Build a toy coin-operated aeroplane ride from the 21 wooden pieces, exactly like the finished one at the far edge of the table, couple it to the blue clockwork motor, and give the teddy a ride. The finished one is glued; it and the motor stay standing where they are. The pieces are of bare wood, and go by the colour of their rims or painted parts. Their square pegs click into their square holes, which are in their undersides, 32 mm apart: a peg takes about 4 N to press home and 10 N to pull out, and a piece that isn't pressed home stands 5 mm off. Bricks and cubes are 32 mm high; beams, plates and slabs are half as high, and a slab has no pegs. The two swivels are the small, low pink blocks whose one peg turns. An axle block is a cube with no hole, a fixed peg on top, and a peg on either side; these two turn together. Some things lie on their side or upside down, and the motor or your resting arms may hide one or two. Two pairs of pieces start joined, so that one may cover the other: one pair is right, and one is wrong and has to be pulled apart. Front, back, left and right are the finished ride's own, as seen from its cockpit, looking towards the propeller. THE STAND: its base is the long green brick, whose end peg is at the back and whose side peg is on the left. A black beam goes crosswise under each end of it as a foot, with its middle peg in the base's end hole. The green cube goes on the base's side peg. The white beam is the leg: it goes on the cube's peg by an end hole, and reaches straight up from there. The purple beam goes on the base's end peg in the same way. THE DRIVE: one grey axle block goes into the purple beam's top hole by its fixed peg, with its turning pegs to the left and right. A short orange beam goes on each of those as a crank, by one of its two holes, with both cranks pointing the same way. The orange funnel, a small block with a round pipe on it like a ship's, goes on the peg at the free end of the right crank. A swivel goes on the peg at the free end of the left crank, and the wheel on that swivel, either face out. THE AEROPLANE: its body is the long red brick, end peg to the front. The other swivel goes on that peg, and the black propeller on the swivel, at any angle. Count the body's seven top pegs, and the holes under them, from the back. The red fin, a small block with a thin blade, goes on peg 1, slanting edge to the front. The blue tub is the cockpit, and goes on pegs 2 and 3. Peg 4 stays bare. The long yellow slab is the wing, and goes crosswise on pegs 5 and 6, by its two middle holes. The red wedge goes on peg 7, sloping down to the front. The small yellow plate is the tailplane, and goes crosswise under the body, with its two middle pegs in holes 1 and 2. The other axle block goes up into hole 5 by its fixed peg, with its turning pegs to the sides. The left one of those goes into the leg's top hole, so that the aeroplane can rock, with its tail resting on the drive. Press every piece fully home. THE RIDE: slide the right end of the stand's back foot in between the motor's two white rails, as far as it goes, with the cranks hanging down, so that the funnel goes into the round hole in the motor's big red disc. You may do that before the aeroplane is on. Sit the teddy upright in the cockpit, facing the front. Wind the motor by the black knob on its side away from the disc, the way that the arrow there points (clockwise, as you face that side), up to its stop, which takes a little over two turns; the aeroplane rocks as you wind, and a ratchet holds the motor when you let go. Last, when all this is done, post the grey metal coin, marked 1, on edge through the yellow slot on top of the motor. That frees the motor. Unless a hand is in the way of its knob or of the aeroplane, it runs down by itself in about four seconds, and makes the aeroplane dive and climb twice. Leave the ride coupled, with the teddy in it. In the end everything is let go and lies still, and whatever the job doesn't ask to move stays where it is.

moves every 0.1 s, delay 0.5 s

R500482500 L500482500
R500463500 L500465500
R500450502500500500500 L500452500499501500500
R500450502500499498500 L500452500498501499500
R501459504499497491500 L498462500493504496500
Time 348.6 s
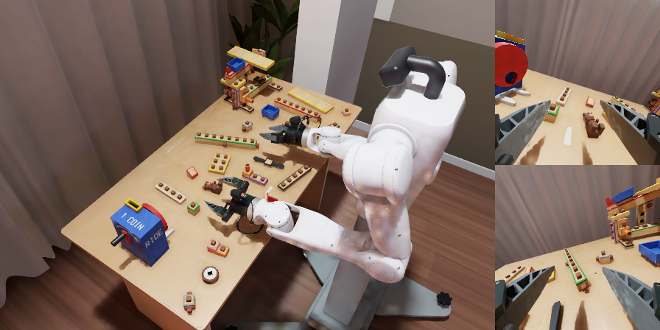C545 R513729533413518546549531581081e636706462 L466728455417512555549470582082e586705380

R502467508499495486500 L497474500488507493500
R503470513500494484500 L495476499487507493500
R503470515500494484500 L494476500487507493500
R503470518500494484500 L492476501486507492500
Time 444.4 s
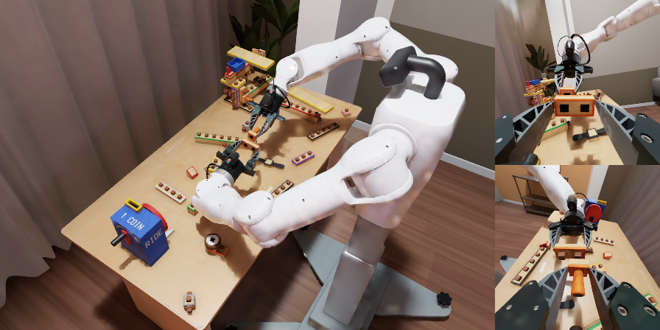C545 R501713505450558436416483551030e604640543 L500714496552492585585517449063e505676387

R499500496
R497501494498500501490
R497501494
R498501496
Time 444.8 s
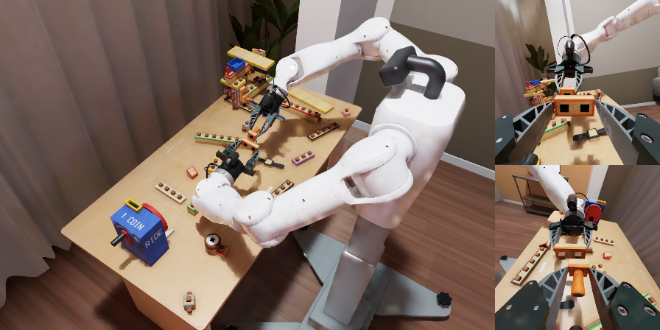C545 R501713506450558436416483551030e604640543 L499714496552492585585517449063e505676387

R497500496
R497500496
R498500496
R498500497
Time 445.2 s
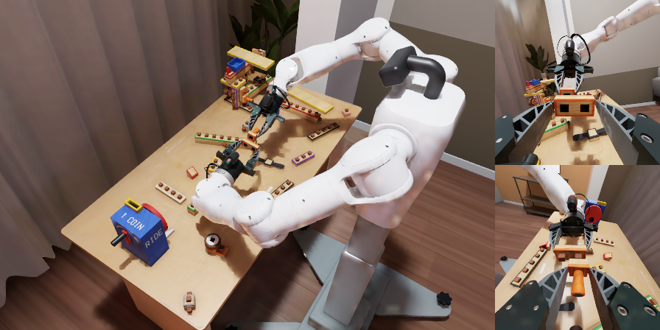C545 R501713504450557435416484551030e604640543 L499714496552492585585517449063e505676387

R498499497
R498499497
R498500497
R498500496
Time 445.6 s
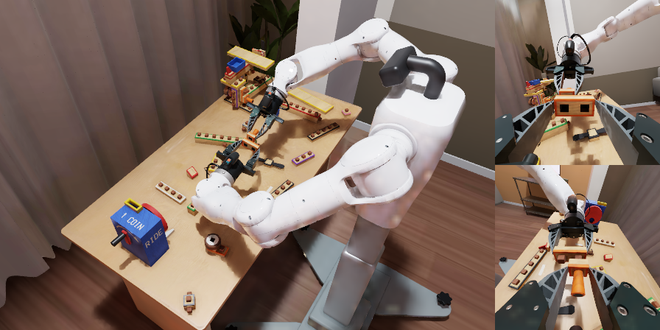C545 R500713503449556435416484551030e603641543 L499714496552492585585517449063e505676387

R498500495
R498500496
R499499497
R499499498
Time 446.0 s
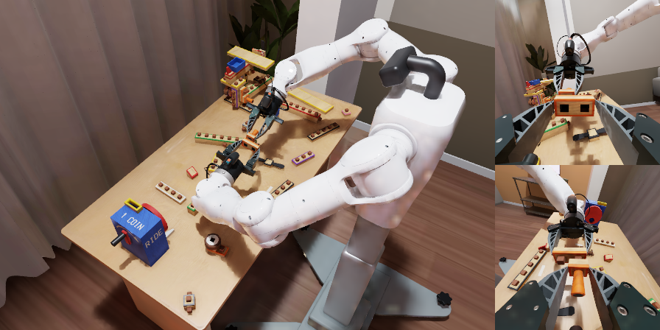C545 R499713503449556435416484551030e602641543 L499714496552492585585517449063e505676387

R499499499
R499499499
R499499499
hold
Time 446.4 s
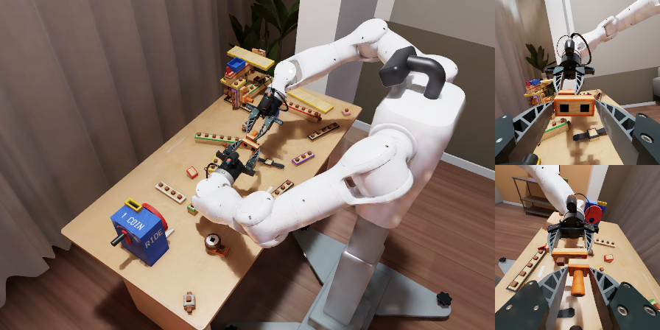C545 R499714502450557435416484551030e602641542 L499714496552492585585517449063e505676387

hold
R499499498
R498499497
R498499496
R498500496
R498500496
R497500495
R497499495
R497499495
R498499496
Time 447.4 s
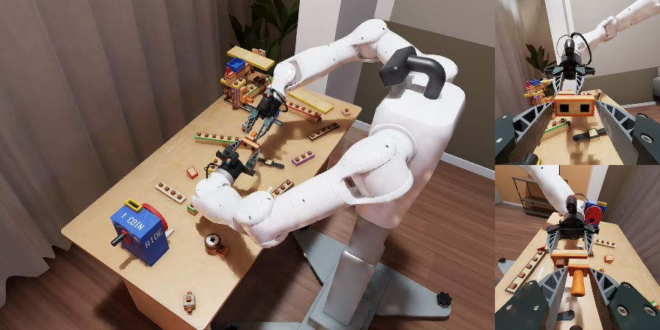C545 R498714501449556435416484551030e601641542 L499714496552492585585517449063e505676387

R499499497
R499499497
R499499497
R499499497
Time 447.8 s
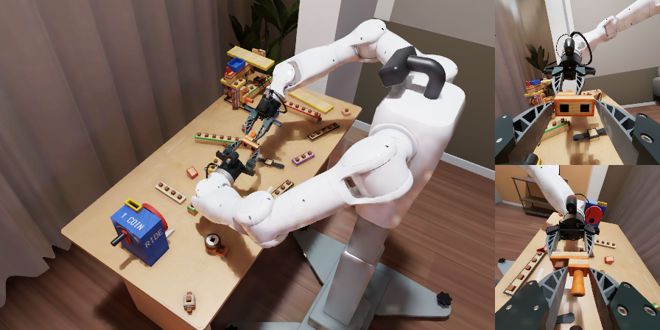C545 R498714500449557435416484551030e601641542 L499714496552492585585517449063e505676387

R499499497
R499499498
R499499498
R499499497
R499499497
R499499498
R499499498
R499499498
R500499499
R500499501
L501499501500501500516
L501499501500500500516
L500500500500500500513
R501502502 L498500499
R501502502 L497500499
R501502502 L498500499
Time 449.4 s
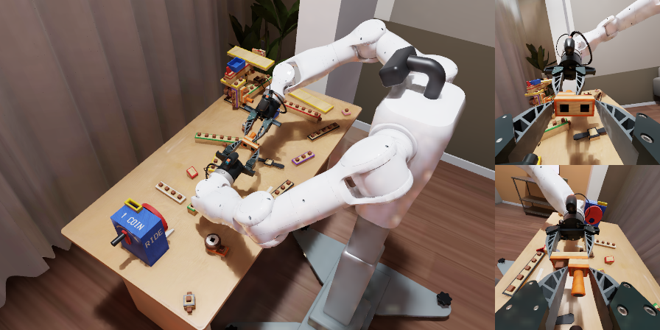C545 R497714500449557435416484551030e600641542 L499714496552493585585517449063e505676387

hold
L494500493
L490501486
L483503477
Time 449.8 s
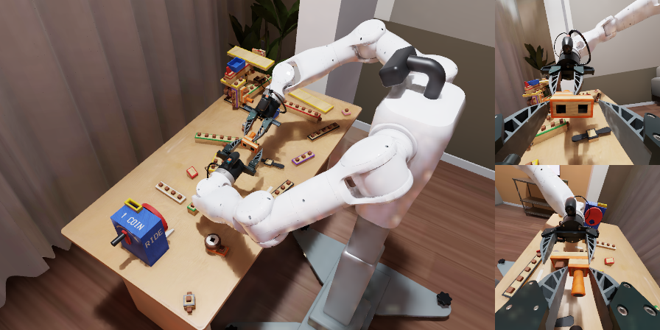C545 R497713499449556434416484551030e600641542 L500714496553493584584517448076e505676387

L481503472
L486503482
L494501494e503504496
Le503504498
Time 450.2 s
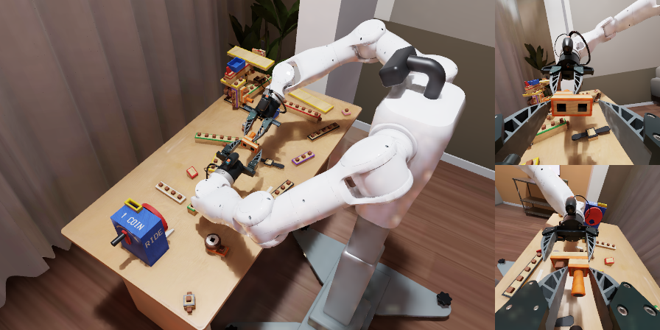C545 R497713499449556434416483551030e600641542 L499714494553493584584517448076e505676387

hold
hold
hold
hold
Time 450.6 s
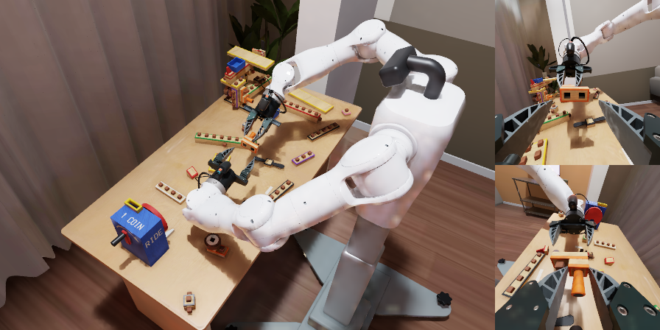C545 R497713500449556434416483551030e600641542 L493715486553493585584517449076e505676384

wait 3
R509506512508500495490
R518512524515500490490
R523513532520500488490
R525515536523500486490
R527515537523499485490
R527515537523499486490e498487499
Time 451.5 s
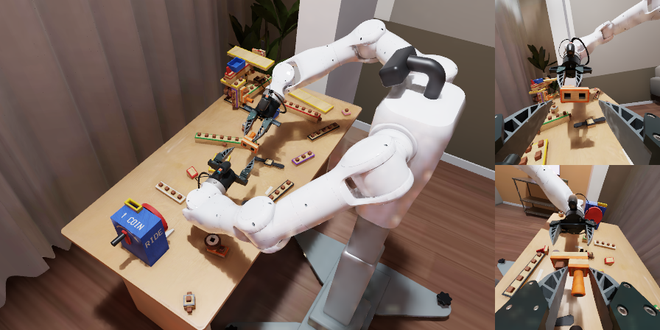C545 R498714501450558436415484551030e600640542 L493715486553493585584517449076e506677384

R527516536524499486490e495490498
R527517534523499485490
R526517535523499485490
R526517536523499485490
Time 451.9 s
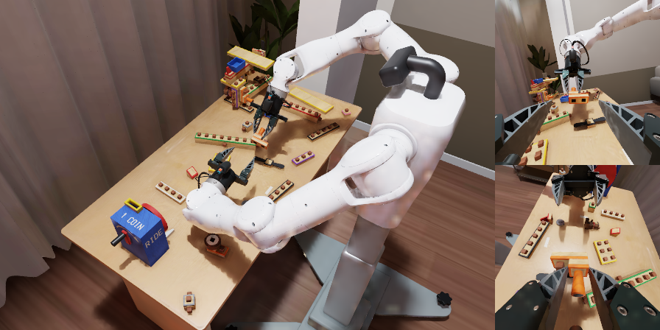C545 R508722515464583457413486547030e602633542 L493715486553493585584517449076e506677384

R527518536523499484490
R527518536524499484490
R527518535524499485490
R526519534523499485490e474512487
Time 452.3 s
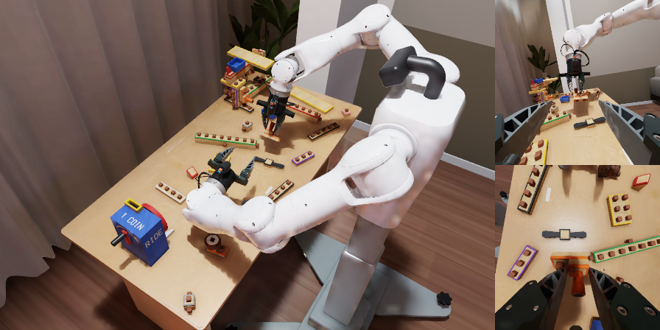C545 R520730531484598489410490543030e599628541 L493715486553493585584517449076e506677384

R522518527518499487490e476516488
R518517519514500489490
R511517512509500493490
R505519505504499497490
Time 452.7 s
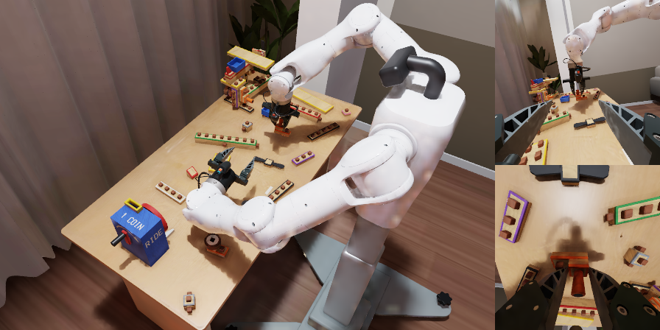C545 R531737548506597523409496540030e590627537 L493715486553493585584517449076e506677384

R502513501
R501507499
R499503499
R499502499
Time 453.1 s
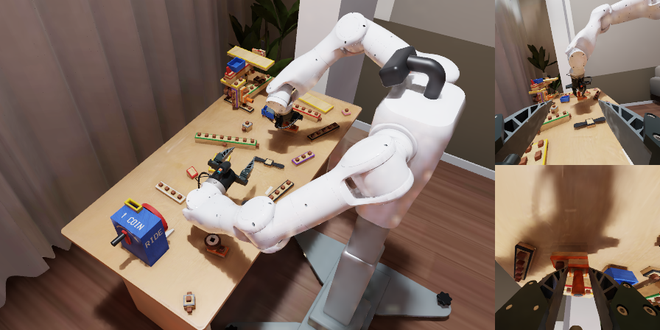C545 R540743559521587546408501540030e582631533 L493715486553493585584517449076e506677384

R499501499500500500514
R499501499500500500510
R499501499500500500508
hold
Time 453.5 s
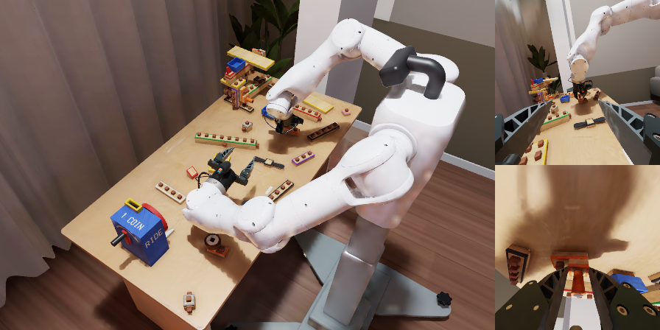C545 R541748560522585548408502539030e580634532 L493715486553493585584517449076e506677384

hold
hold
R498491495
R495482490
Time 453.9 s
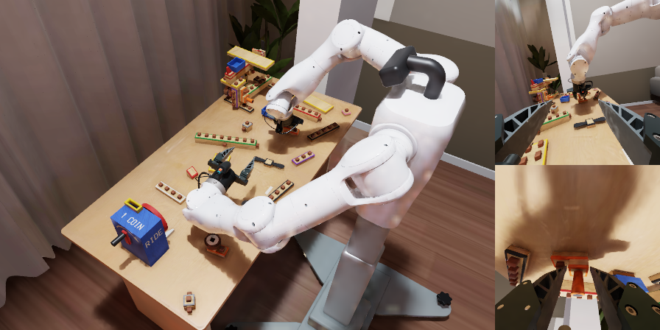C545 R541748560522585548408502539039e580635532 L493715486553493585584517449076e506677384

R492479483499495500500
R490481480498490500500
R489487475496482499510
R488491473495476498510
R489496471495473498506
R489498471495472498500
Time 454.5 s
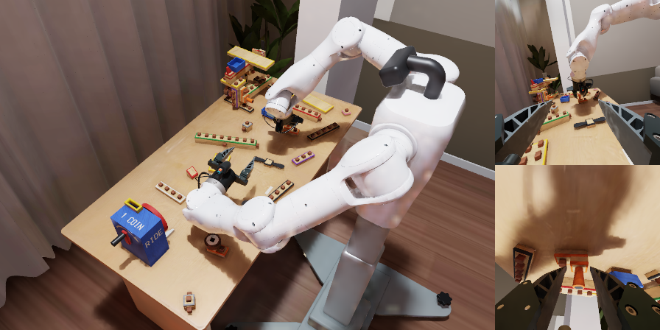C545 R540744557522585548408502539039e579632531 L493715486553493585584517449076e506677384

R490499470494472498500
R490500471494473498500
R490500471495473498500
R490501471495473498500
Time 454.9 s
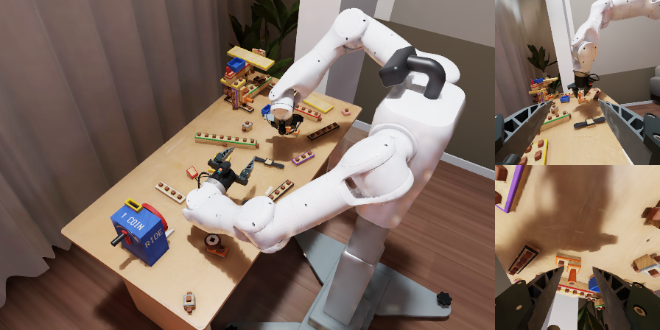C545 R535740547510587547401505512048e580625530 L493715486553493585584517449076e506677384

R490501471495473498500
R490501471495473498500
R490500471495473498500
R491500471495473498500
